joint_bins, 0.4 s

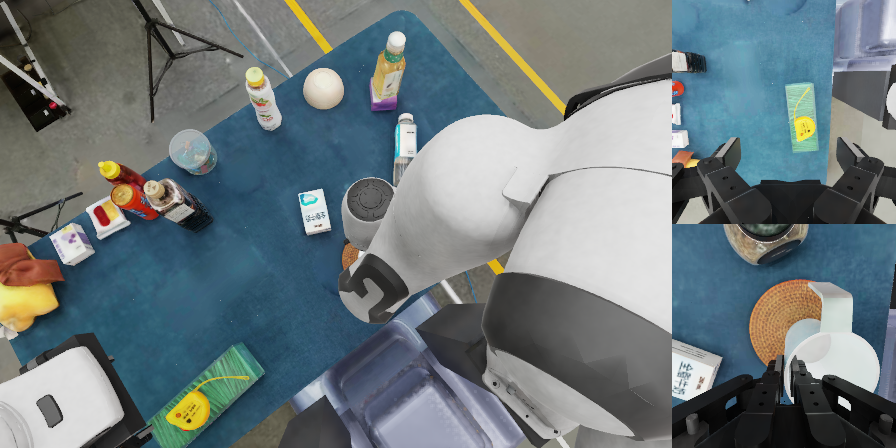R joints 21 29 0 -152 11 178 53, 350 -139 131, -6 -2 -100, -100 -2 6, 6. L joints 0 -41 0 -153 0 112 44, 331 252 514, 1 -1 -100, -100 -2 -1, 85. Camera 276 -6 985, 17 -12 -98, -57 -82 0

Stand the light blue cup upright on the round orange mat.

127 134 129 131 128 131 129 1 128 128 128 128 128 128 128 255
